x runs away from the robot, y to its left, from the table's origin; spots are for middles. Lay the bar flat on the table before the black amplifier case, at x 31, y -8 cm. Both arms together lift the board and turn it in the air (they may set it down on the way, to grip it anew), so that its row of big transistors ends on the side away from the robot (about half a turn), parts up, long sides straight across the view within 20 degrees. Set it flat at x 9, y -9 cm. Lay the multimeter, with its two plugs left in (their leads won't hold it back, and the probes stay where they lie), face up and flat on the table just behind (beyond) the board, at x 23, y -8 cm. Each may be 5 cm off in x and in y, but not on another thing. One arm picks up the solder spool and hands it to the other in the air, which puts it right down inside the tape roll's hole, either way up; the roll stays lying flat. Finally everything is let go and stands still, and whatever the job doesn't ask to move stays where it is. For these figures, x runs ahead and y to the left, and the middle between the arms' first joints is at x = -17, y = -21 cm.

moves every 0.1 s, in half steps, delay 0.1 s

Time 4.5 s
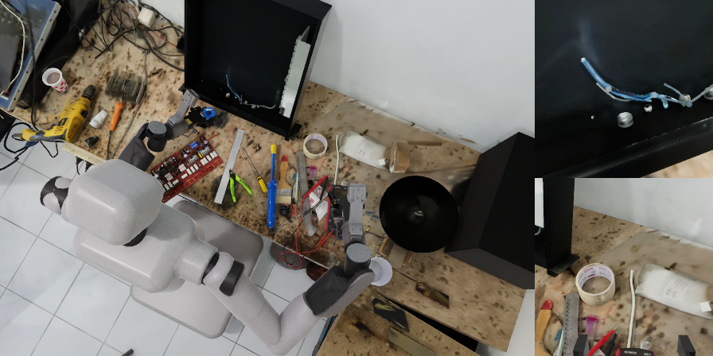C576 R563799321503555583600499497070e515806218 L452862406555561556572499431046e369829303

R437516550502468499500 L491406460489508471490
R413520568506460498494 L491410487487508465490
R404514576512456500494 L500420500486508459490
R400514581517456501495e533488522 L502432511484508460490
R401514582519456500500e536486527 L505432516484508460490
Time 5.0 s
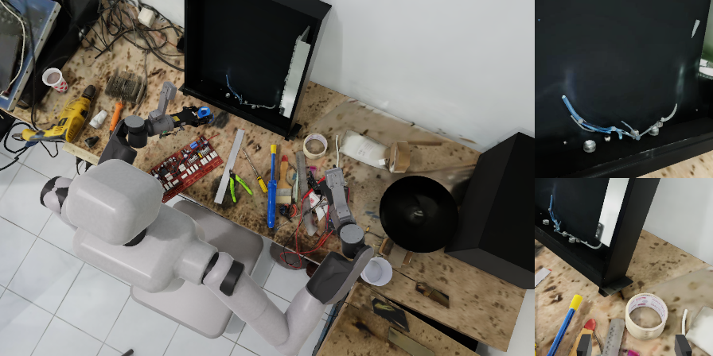C576 R544802337477549584596496529065e520802219 L452842398576549544561471427046e364828300

R403520578521458499500 L509436518484510460490
R401514579526460500500 L509438518483510459490e503500534
R402512581530464502500 L509440518483510459490e502500537
R401510582533466503500 L507444519485510462490
R401510582537468502500 L510442520484512460490
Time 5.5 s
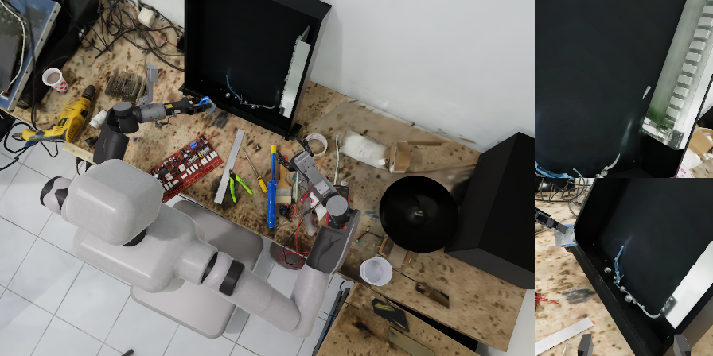C576 R518806357447529580579484559064e525804231 L455827401593523529537440429046e366828307

R402508584540472503500 L512442519484512460490
R400508585541474505500 L512442519482512461490
R397506584542476506500 L512442519481512460490
R399504583543482508500 L512442519484512460490e508494542
R401504582544484510500 L512444516485514462490e504492543
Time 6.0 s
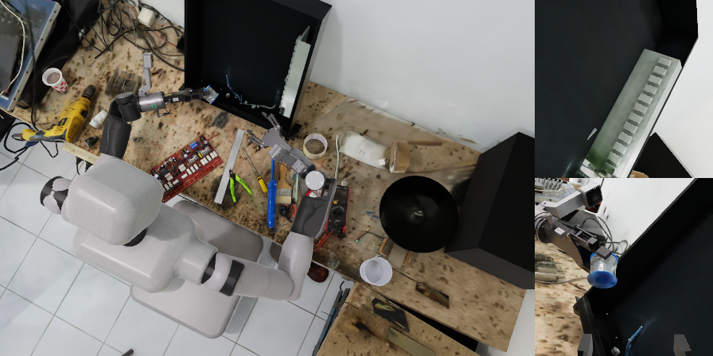C576 R493809377429500570565461565064e519817254 L458812405598492516504421438046e371828316

R412504575537488510500e451520598 L512458511488514470490
R423502566530492507500e459508588 L509464511491510475490
R446498546517496504500 L506476506495506484490
R464494533507498503500 L506484501497504492490
R486494516 L503490498e490498506
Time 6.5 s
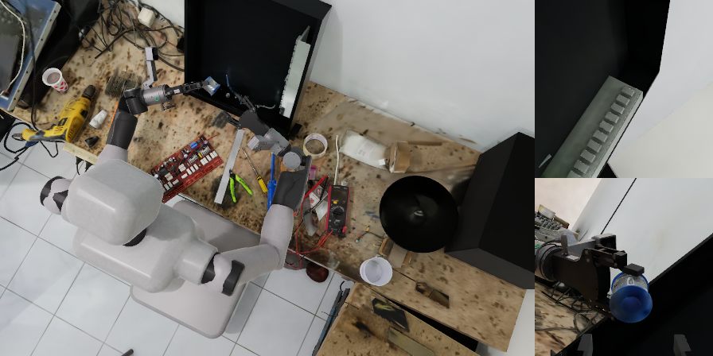C576 R475809392424479562562448558064e508821274 L460805407596473510482418446046e373827323

R494498506 L502492499e489498505
hold
hold
L501494497
L501494497
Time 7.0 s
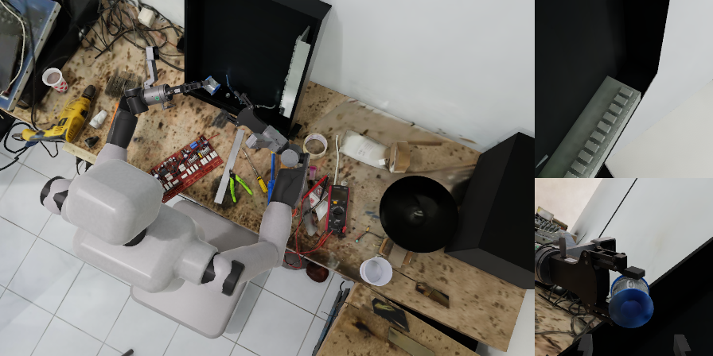C576 R474809393424478561562447558064e507821276 L460804407596472509481418446046e372826324

L500496500
hold
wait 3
R492496505
R483490514
R467484526
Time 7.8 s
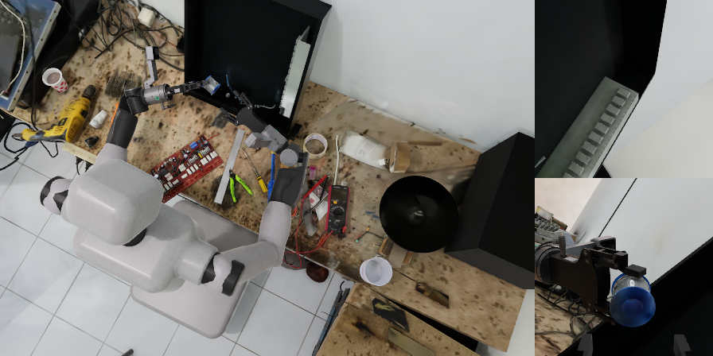C576 R473809394424478562562447558064e506821276 L460804407595471509480418446046e372826324

R455480533501500502500
R459482529
R469488522
R480492517
R484494515
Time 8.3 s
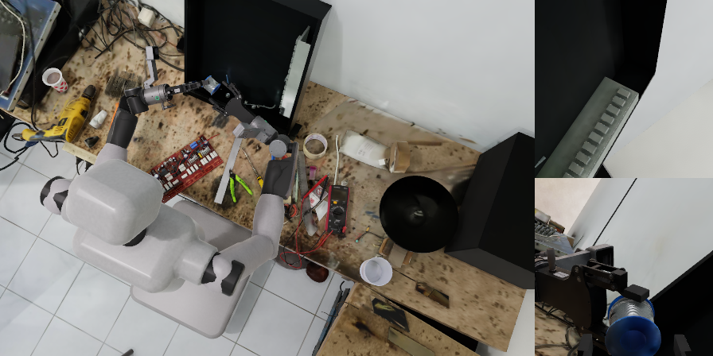C576 R464805401425477562563447557064e503821282 L460804407595471509480418446046e372826324

R493498507498500501468
R497500502498500501468
R500500500500500500479
R500500500500500500487
R500500500500500500487
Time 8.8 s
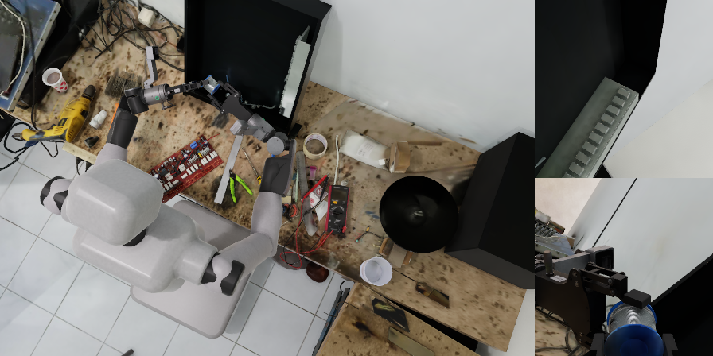C576 R463805402424478562563447558046e502821283 L460804407595471509481418446046e372826324

R500500500500500500487
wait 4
L499500498500500500518
L499500498500500500518
L500500500500500500514
hold
hold
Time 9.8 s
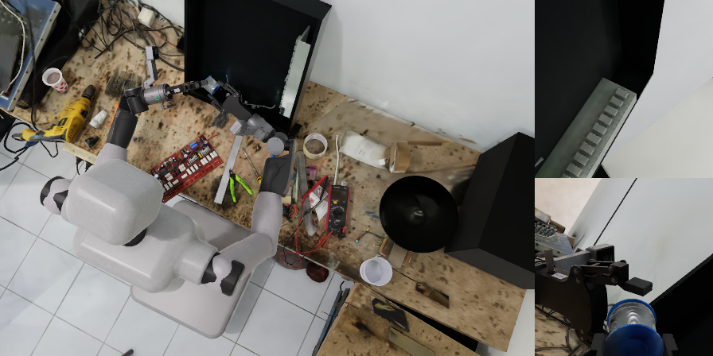C576 R463805402424478562562447558046e502821283 L460803407595471509480418446062e372826324

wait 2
L492506498
L485508498
R512502492 L462514496
R521504484 L443516496
R546514464497498495490 L434520497
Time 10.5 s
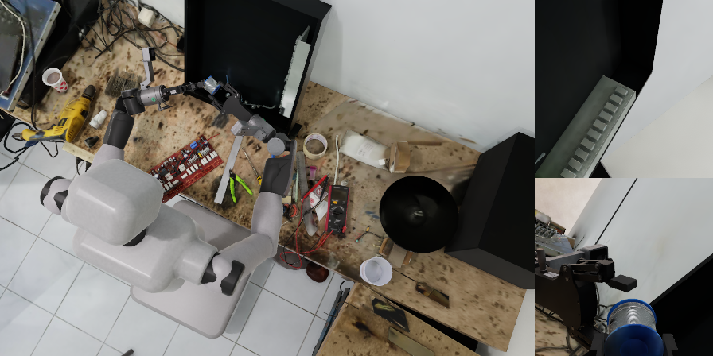C576 R464805401424478561563448558046e503821282 L455805406595471508480418446063e369826323

R562518449494496490490 L436520496
R582526436484494475490 L453516497e452490492
R589530427478490462490 L471512499e462490496
R599526428477488453490 L489512498
R604526432474486448490 L496506498
